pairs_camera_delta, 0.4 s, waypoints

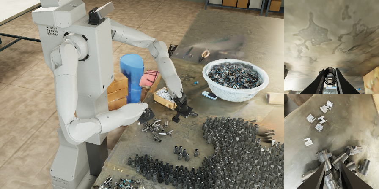R 32 164 1966, 13 36 92, 87 -49 7, 24. L 291 144 2028, 27 56 78, -76 -37 53, 19. Camera 1310, 0 -83 -56

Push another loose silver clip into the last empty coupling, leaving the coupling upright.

R: position x=-26 y=-54 z=+49 rotation rx=-15.0 ry=-15.3 rz=-15.2 grip=-1 | L: position x=+0 y=+0 z=+0 grip=-3
